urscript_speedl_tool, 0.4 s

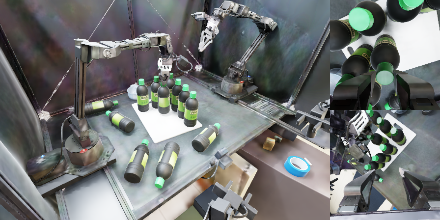R 182 258 885, -52 82 -25, 29 44 85, 56. L -8 396 789, -3 100 3, 8 3 -100, 28. Camera 604, 0 59 81, 100 0 0

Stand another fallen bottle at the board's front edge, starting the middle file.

speedl(in_tool([0.000, 0.000, 0.000, 0.00, 0.00, 0.00]), a=5) # right
rq_move(40) # right
speedl(in_tool([0.013, 0.038, -0.007, 0.00, 0.00, -0.01]), a=5) # left
rq_move(255) # left
